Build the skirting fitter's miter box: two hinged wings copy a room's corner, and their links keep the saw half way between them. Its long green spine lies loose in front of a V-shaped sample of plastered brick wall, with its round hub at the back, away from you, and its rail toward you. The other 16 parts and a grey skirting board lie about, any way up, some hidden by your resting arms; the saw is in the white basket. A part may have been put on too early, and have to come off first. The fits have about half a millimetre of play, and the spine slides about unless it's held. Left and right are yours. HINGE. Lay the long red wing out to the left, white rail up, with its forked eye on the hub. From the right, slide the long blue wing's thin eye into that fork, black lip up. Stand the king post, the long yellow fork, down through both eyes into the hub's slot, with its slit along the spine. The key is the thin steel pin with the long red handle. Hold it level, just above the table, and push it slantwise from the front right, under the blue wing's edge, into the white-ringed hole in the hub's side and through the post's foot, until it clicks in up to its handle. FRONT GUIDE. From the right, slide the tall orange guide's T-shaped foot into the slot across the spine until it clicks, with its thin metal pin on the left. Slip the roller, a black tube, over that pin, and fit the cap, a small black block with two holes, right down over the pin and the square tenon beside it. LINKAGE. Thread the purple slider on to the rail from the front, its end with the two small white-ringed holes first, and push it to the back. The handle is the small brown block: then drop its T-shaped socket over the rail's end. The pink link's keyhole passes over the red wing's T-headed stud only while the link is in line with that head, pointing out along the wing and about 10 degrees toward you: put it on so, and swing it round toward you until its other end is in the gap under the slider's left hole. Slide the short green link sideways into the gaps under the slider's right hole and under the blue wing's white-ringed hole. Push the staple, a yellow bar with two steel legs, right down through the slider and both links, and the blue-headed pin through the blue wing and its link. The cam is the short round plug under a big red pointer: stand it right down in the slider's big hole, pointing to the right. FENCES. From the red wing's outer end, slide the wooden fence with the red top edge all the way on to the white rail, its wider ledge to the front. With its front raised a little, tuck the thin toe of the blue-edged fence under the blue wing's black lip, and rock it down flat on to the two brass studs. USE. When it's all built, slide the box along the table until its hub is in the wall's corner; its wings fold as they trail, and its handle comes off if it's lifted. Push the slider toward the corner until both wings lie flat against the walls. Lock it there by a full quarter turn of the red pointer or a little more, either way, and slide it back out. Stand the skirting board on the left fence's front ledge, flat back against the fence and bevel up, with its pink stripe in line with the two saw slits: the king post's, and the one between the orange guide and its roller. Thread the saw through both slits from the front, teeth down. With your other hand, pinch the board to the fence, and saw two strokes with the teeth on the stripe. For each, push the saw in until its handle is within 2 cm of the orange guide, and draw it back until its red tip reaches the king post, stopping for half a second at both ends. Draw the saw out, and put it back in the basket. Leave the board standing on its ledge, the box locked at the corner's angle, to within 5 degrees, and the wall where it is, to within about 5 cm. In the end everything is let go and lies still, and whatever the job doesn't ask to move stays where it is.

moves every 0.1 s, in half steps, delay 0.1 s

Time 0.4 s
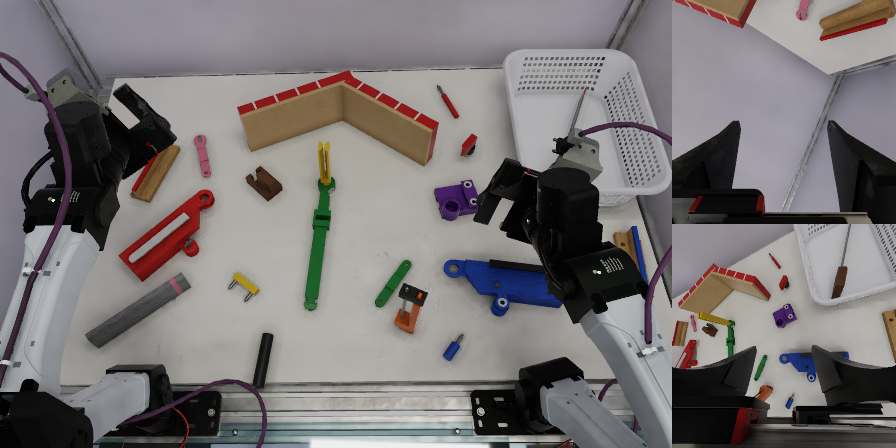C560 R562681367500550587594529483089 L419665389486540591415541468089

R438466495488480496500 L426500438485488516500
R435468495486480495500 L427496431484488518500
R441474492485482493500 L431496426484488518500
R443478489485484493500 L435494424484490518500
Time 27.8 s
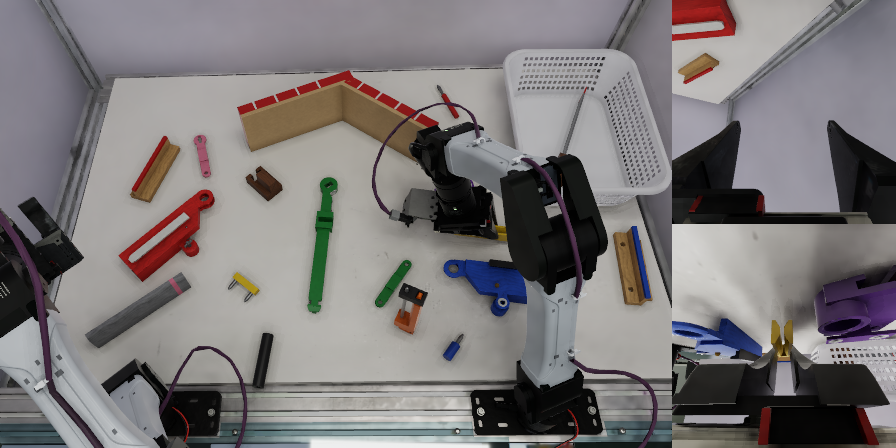C560 R565726376535594495516500599019 L387670334450565558425500434089

hold
R498498503
R498498503
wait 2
R498504503
R498510503
R498512503
R499516504
R499518504
R498518506
R498518503
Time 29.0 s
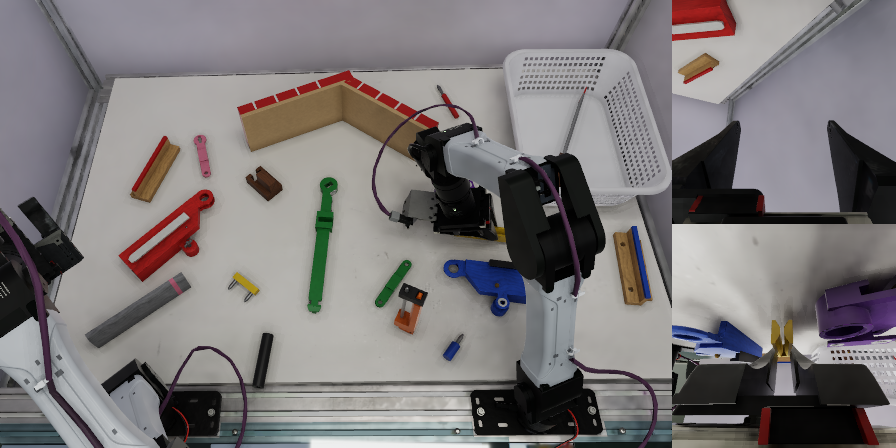C560 R565727376535593494516500599019 L387670334450565558425500434089

R499516502
R499514502
R500512500
R500512500
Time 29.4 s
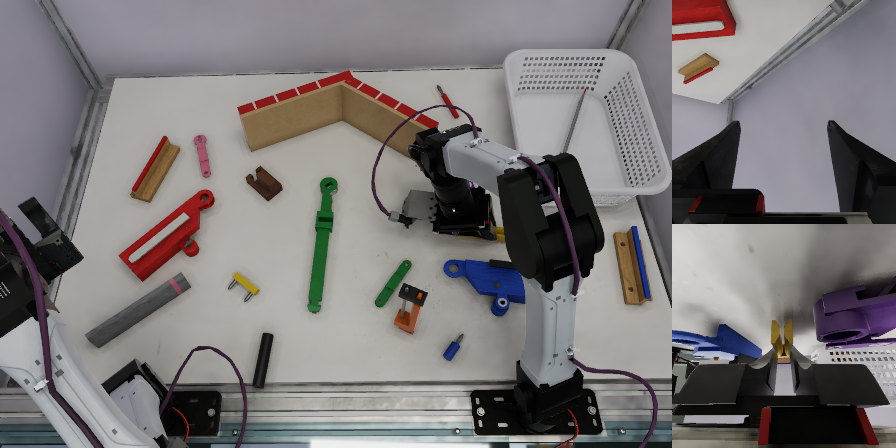C560 R565727376535594494516500599019 L387670334450565558425500434089

R500510500
R499506502
hold
hold
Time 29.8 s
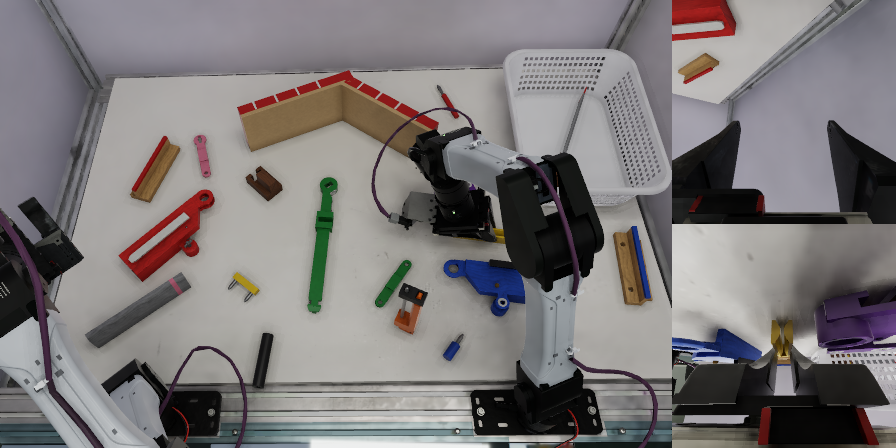C560 R565729376535594495516500599019 L387670334450565558425500434089

hold
hold
hold
R501498498500498500524
R501500498500498500524
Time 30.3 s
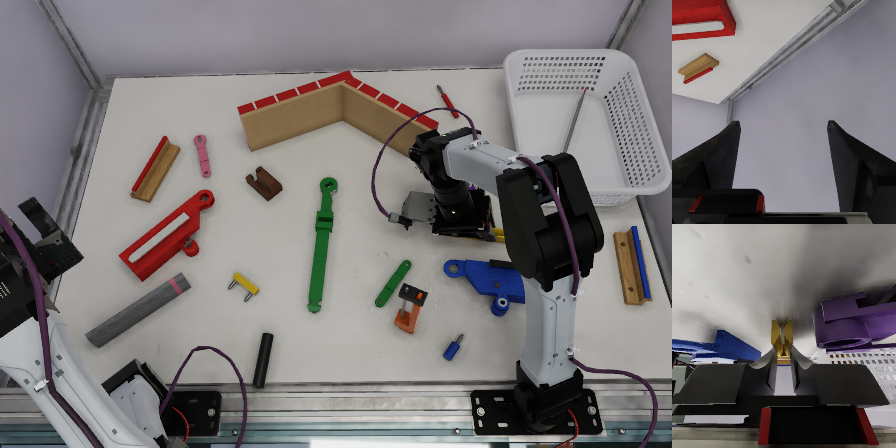C560 R565729376534594495516499599019 L387670334450565558425500434089

R501498498500498500522
hold
R499496504
R500496503
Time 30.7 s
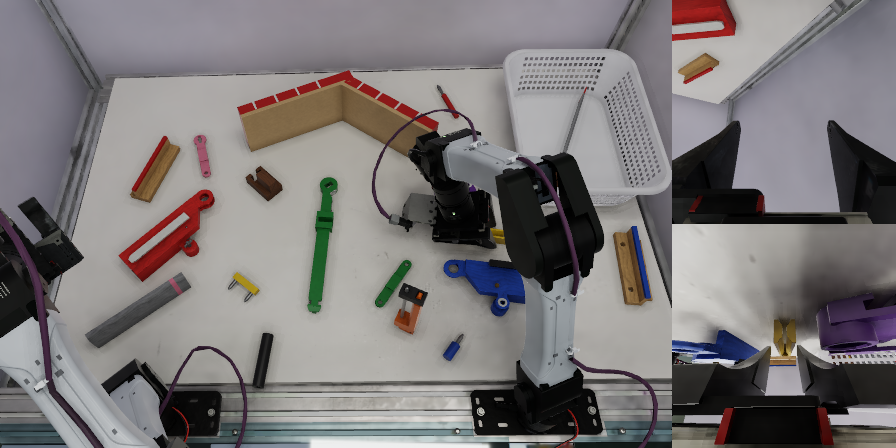C560 R565729376535594495516500599041 L387670334450565558425500434089

R500496503
R495488504 L495504529498498493481
R492480504 L492506559494496488481
R492478504 L489504563495494486486
R489466504 L488502577497488488500
